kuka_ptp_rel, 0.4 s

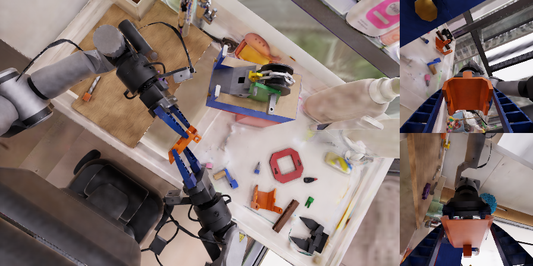R joints 19 -36 6 -110 39 -57 -136, 277 -101 140, 43 90 12, -39 6 92, 74. L joints -36 21 -19 -80 112 79 105, 322 -85 158, -25 -97 -5, -38 5 92, 74. Camera 249 -71 743, 15 -8 -98, 56 -81 15

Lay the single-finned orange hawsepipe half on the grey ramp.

R: GRIP(86.6)
L: GRIP(32.2)
